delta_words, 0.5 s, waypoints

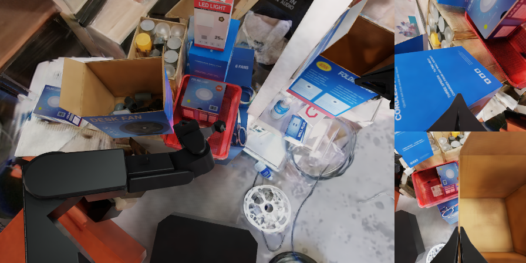R 368 429 243, -59 69 42, 58 -1 82, 2. L -50 631 211, -34 59 74, 25 81 -53, 0. Camera 976, 0 96 28, 100 0 0

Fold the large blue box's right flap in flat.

R right 0 tipaway 0 close 2 L up 10 away 5 tipaway 2
